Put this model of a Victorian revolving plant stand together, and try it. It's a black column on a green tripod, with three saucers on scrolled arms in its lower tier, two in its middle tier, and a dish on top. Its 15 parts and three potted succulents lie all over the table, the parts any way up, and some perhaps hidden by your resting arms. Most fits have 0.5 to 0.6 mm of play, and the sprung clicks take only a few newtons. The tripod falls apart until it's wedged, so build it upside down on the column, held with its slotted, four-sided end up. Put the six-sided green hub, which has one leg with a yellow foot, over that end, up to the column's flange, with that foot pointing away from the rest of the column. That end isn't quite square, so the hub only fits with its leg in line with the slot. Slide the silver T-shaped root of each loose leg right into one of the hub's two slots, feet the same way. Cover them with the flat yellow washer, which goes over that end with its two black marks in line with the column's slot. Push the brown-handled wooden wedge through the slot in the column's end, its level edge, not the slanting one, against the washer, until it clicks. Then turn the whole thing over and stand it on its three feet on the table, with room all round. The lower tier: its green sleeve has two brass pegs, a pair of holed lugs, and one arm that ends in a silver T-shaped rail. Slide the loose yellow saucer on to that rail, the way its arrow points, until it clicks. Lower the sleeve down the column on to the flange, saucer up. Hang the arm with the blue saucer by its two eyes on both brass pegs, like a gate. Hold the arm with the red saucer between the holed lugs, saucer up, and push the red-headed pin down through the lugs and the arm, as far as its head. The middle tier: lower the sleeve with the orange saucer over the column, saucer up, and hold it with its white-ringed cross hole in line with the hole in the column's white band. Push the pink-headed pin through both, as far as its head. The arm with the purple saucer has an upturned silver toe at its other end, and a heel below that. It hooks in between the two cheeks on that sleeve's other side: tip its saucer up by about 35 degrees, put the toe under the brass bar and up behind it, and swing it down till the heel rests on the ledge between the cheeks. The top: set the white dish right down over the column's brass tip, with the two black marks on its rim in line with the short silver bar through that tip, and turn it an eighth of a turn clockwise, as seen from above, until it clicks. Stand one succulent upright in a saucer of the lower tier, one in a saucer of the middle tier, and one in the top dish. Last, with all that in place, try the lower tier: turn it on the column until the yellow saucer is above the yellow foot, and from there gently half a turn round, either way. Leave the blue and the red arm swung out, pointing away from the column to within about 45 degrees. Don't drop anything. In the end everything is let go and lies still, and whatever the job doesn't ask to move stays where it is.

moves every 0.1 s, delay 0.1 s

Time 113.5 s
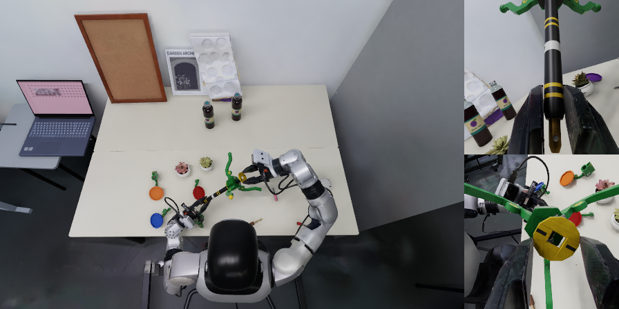C563 R513691321415551486498524597037e573679290 L482722311574464557567547442015e454731242

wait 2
R501499500
R503497500
R502497500
R502497501
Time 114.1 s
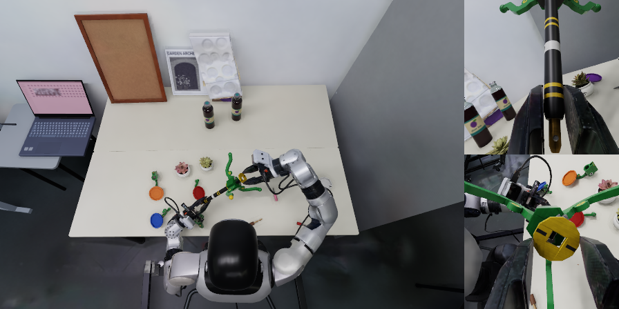C563 R513691320415551484496525597037e573679290 L482722311575464556566547442015e454731242

R501498502
R501498501
R500498501
R500498501
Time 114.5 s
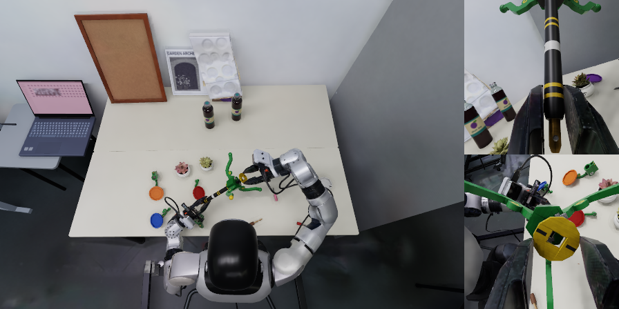C563 R514691320415551484496525597037e573679290 L482721311575464556566547442015e454731242

R500498501
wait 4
R499498498
R498497496500499501490
R499497497
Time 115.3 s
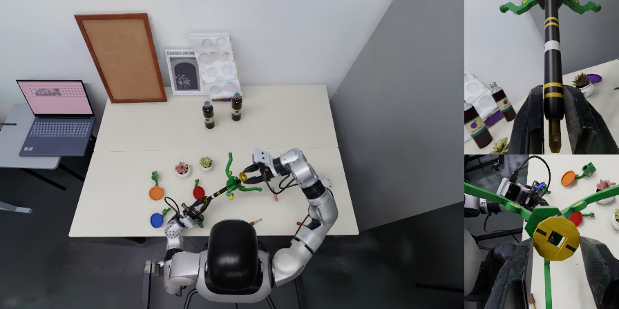C563 R514690321415551485497524597037e573679290 L482721311575464556566547442015e454731242

R499498497
R499500498
R498501498
R498500497497501500490
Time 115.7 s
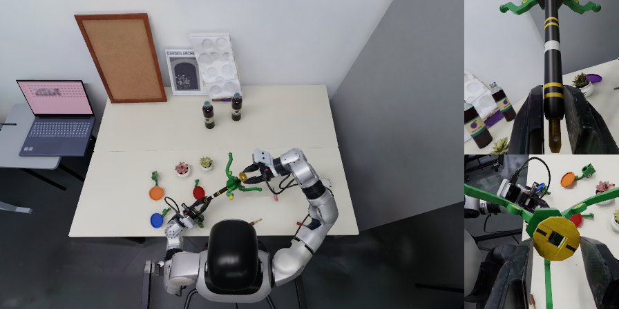C563 R514690321415550485497523597037e573678290 L482721311575464556566547442015e454731242

R498500497496503499490
R498501498497502499490
R498500500
R499501501503497501490
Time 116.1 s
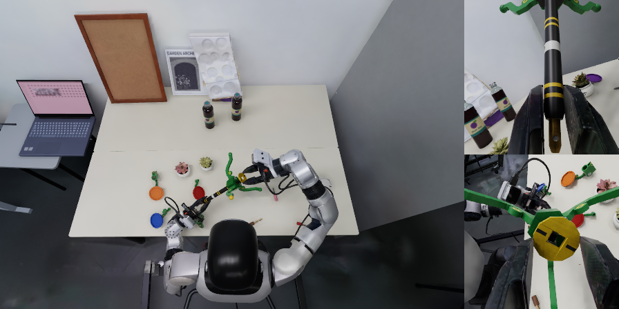C563 R513690320415551486499526597037e573678290 L482721311575464556566547442015e454731242

R499502501505494502490
R501504500505494501490
R502505500502497500490
R501505499497502499490
